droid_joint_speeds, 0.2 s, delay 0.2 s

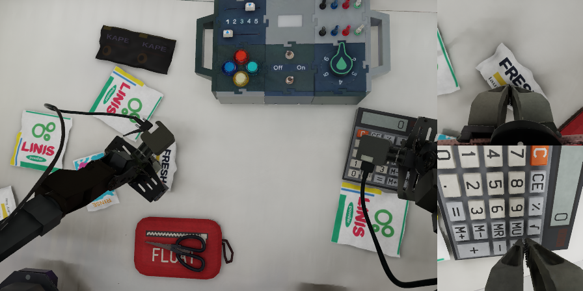R joints -27 22 29 1 24 -106, 367 -465 61, 22 -8 -97, 95 -19 24, 0. L joints -34 25 29 -5 25 15, 327 61 38, 13 -14 -98, -71 -71 1, 0. Camera 297 -187 860, 9 13 -99, 4 -99 -13

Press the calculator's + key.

[-0.12, 0.12, 0.14, 0.02, 0.08, -0.12, 1.00, 0.01, 0.00, 0.01, 0.00, 0.00, 0.01, 1.00]
